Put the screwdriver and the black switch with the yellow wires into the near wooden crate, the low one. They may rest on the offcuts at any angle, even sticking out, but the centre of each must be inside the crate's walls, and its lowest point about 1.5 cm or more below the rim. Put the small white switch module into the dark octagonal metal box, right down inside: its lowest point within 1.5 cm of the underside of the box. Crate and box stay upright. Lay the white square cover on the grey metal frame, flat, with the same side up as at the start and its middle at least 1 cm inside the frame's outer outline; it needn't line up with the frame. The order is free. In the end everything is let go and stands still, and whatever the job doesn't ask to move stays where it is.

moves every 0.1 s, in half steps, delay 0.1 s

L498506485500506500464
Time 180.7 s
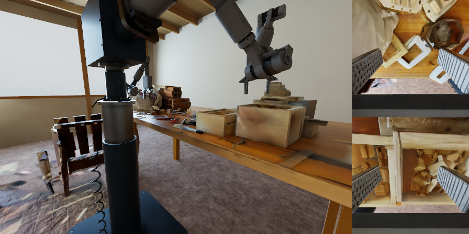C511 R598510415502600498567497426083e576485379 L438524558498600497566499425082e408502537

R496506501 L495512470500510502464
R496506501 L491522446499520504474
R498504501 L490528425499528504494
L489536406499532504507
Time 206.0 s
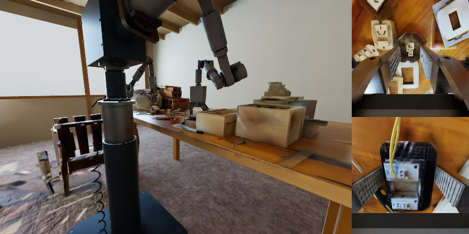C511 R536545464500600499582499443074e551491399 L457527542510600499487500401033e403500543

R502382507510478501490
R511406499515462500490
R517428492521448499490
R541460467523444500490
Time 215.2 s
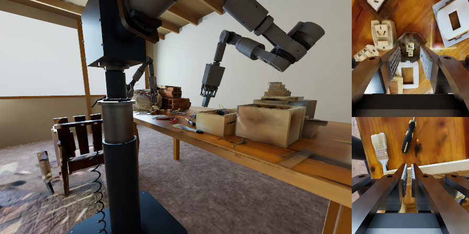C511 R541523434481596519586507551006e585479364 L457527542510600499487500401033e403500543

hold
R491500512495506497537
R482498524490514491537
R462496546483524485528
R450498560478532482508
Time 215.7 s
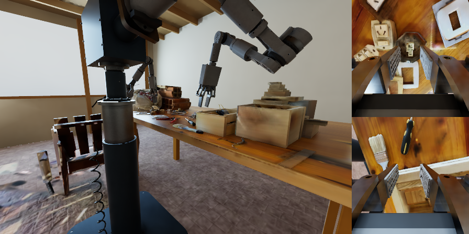C511 R538524437487598513590506542039e582479373 L457527542510600499487500401033e403500543

R444514566480528483500
R445534562481526485500
R458552545489514493500
R470562530
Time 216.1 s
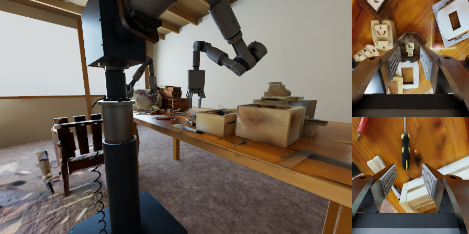C511 R528529450500600501598500522043e568479397 L457527542510600499487500401033e403500543

R484550515
R490534508
R495516503
R498504500
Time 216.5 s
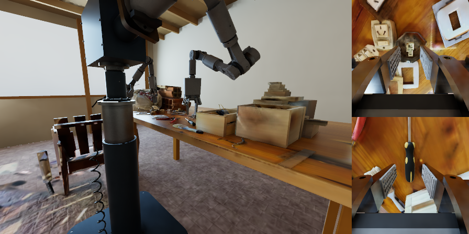C511 R526538453501600500598499521043e564482398 L457527542510600499487500401033e403500543

hold
hold
R500520498500498500500
R501542494
R502552492498498500500
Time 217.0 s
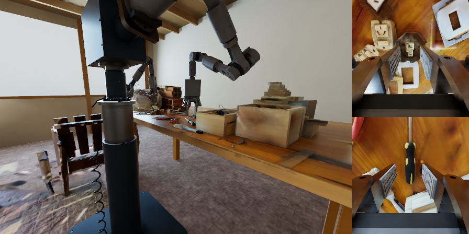C511 R525541453500600501597499522043e564483397 L457527542510600499487500401033e403500543

R501556494
R500542498
R499528496
R498514500500500500466
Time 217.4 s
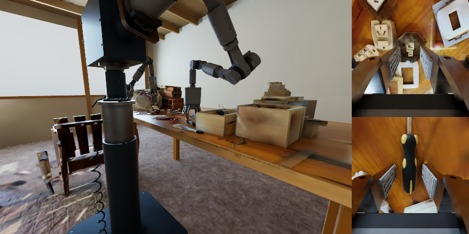C511 R526551452501600499597500523043e563487393 L457527542510600499487500401033e403500543

R500504500500500500466
R500500500500498500476
R500500500500500500487
R500500500500500500487
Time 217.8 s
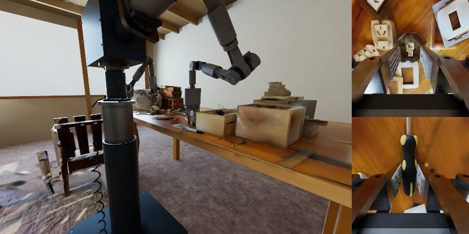C511 R526552452501600500597499523023e563487393 L457527542510600499487500401033e403500543

R500500500500500500487
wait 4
R500480500
R500462500
R500430502502494500490
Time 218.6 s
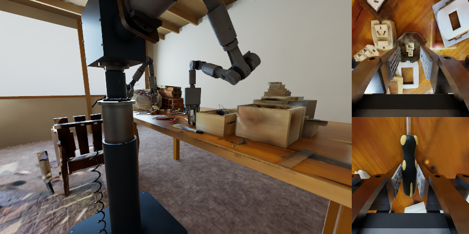C511 R526550452501600499597500523023e563486394 L457527542510600499487500401033e403500543

R500404502504488501490
R505394503508478500490
R509394498510468502490
R529424474512472509490
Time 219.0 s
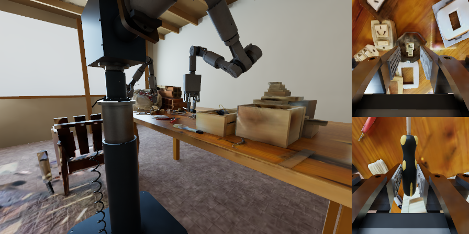C511 R525530451499600502593500536023e568479396 L457527542510600499487500401033e403500543

R546454456513478514490
R569484429514482518490
R581498415515482522490
R588508403513484524490
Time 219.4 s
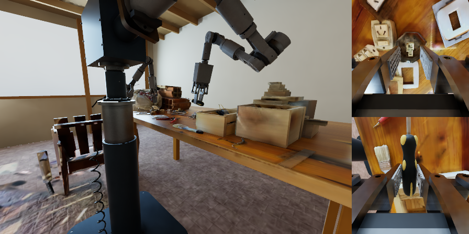C511 R535520441485598513584506554023e581476379 L457527542510600499487500401033e403500543

R588506405513484524490
R573522422510490517490
R557536438505494512490e496506386
R531550458502496507490
